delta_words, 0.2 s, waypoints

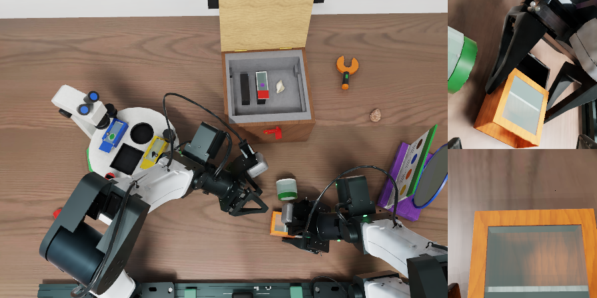R 131 898 139, -71 69 9, 15 2 99, 62. L 60 826 187, 83 51 -25, 15 -62 -77, 56. Camera 914, -2 94 35, 100 2 0

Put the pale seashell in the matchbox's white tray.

R left 4 up 30 away 16 tipaway 3 tipleft 1 open 7 L left 11 down 16 near 21 tipaway 19 cw 7 tipright 4 open 17
